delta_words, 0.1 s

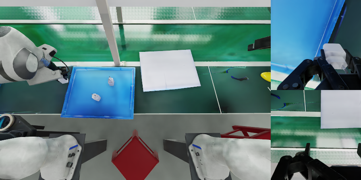R 433 314 277, -1 88 47, -100 0 -3, 88. L -434 619 310, -1 100 1, -96 0 -29, 39. Camera 713, 0 93 36, 100 0 0

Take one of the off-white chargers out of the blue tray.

L left 67 down 12 near 18 tipnear 1 cw 12 tipright 1 close 39
